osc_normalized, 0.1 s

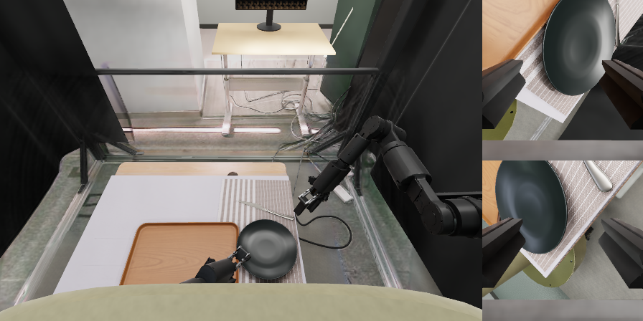R 520 -210 120, -28 45 -85, 44 -72 -53, 66. L 338 7 118, 45 -41 -80, 59 -53 61, 67. Base. Camera 120 0 812, 67 0 -74, 0 -100 0

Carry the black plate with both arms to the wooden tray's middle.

[-0.004, 0.000, -0.029, 0.000, 0.000, 0.000, -0.68, 0.000, 0.000, -0.022, 0.003, 0.002, 0.000, -0.71, 0.000, 0.000, 0.000]
